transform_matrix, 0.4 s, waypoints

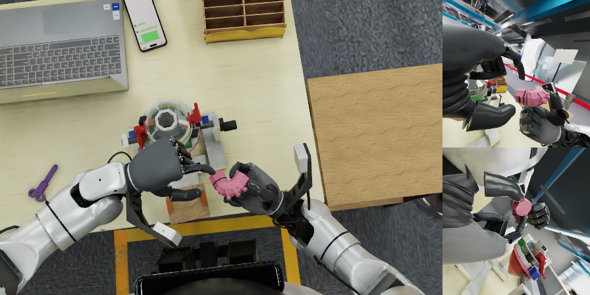R 270 -99 268, -9 53 84, 64 68 -36, 24, tips 66 97 113, 67 125 144, 46 91 76, 21 106 83, 1 113 79. L 276 -25 283, -6 -82 -57, -48 52 -70, 49, tips 61 -96 112, 59 -147 127, 32 -104 59, 13 -114 66, -8 -116 61. Camera 140 -43 1233, 20 -2 -98, -12 -99 0
right matrix: 0.761 0.643 -0.089 0.270 -0.508 0.675 0.534 -0.099 0.403 -0.362 0.841 0.268; gripper: 0.024; thumb: 0.066 0.097 0.113; index: 0.067 0.125 0.144; middle: 0.046 0.091 0.076; ring: 0.021 0.106 0.083; little: 0.001 0.113 0.079
left matrix: -0.873 -0.484 -0.061 0.276 -0.232 0.522 -0.821 -0.025 0.429 -0.702 -0.568 0.283; gripper: 0.049; thumb: 0.061 -0.096 0.112; index: 0.059 -0.147 0.127; middle: 0.032 -0.104 0.059; ring: 0.013 -0.114 0.066; little: -0.008 -0.116 0.061

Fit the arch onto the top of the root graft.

right matrix: 0.761 0.643 -0.087 0.270 -0.509 0.674 0.536 -0.100 0.403 -0.364 0.840 0.267; gripper: 0.000; index: 0.067 0.124 0.144
left matrix: -0.885 -0.464 -0.048 0.274 -0.242 0.545 -0.803 -0.045 0.399 -0.698 -0.594 0.266; gripper: 0.053; index: 0.058 -0.146 0.126
